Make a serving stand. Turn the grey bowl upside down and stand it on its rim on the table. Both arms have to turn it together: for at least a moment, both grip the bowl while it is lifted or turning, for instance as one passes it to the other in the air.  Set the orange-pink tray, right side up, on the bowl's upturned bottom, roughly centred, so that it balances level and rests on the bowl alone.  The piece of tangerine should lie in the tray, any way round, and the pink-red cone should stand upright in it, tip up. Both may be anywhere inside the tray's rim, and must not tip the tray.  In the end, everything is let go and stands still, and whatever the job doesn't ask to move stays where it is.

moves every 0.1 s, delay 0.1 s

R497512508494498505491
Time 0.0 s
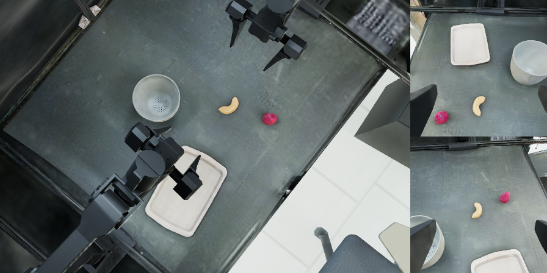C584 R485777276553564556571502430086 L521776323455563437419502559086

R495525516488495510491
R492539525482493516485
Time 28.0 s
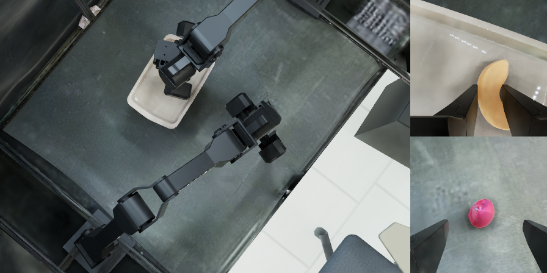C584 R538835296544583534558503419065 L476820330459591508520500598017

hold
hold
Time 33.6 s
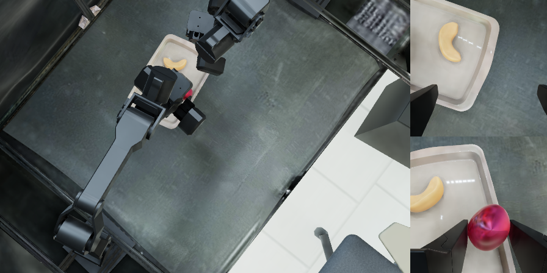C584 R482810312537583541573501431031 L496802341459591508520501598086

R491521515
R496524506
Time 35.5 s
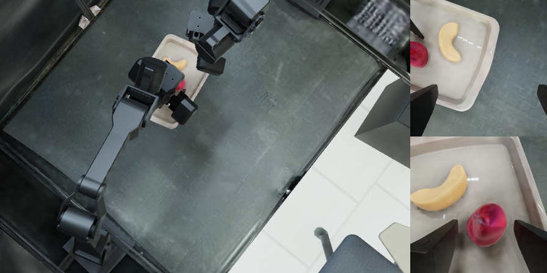C584 R478817317537583541573501432048 L496802341459591508520501598086

R488469481501500500506
R483476468500501500523
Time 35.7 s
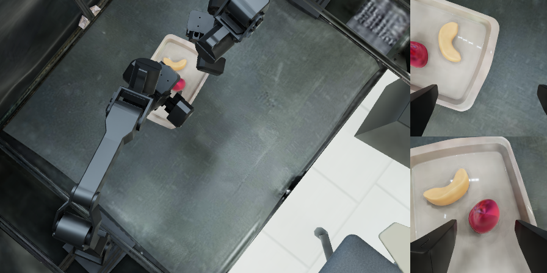C584 R476811314537583542573502432052 L496802341459591508520501598086

R479482457500501500519
R479489459499500500522
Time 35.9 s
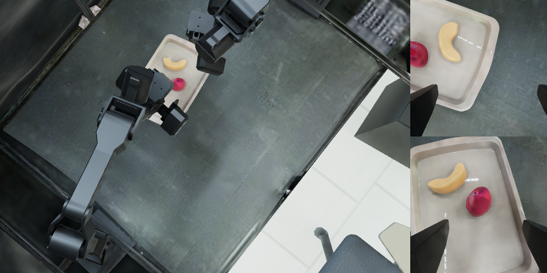C584 R471805305537583542573501432077 L496802341459591508520501598086

R484491466500500501509
R491496482500500500507
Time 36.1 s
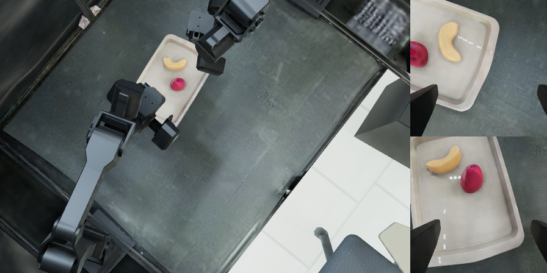C584 R467803298537583542573501432088 L496802341459591508520501598086

R497500494
hold
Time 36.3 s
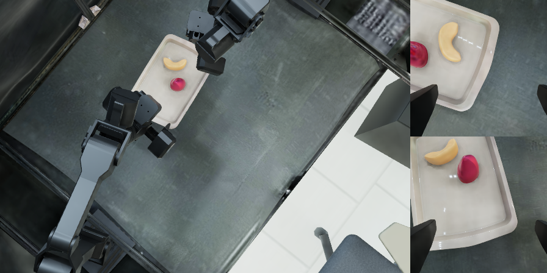C584 R466802297538583542573501432085 L496802341459591508520501598086

hold
hold
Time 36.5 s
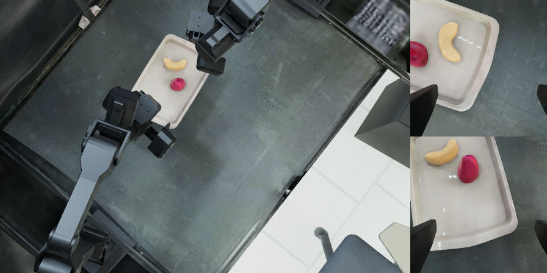C584 R466802297538583542573501431085 L496802341459591508520501598086

hold
hold
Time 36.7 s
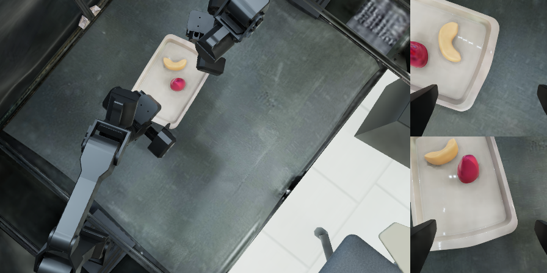C584 R466802297538583542573501431085 L496802341459591508520501598086

hold
hold
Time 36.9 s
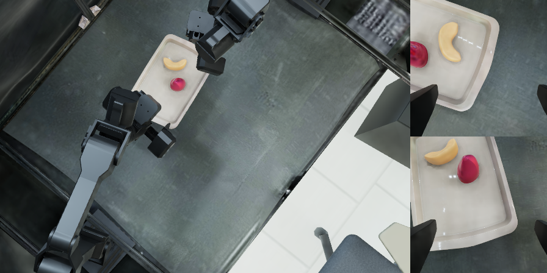C584 R466802297538583542573501431085 L496802341459591508520501598086

hold
hold
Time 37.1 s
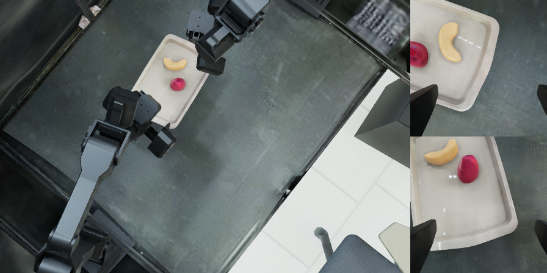C584 R466802297538583542573501431085 L496802341459591508520501598086

hold
hold
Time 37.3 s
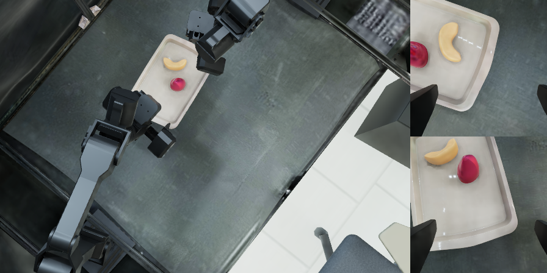C584 R466802297538583542573501431085 L496802341459591508520501598086

hold
hold
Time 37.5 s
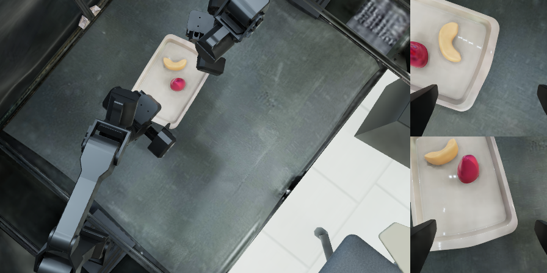C584 R466802297538583542573501431085 L496802341459591508520501598086

done
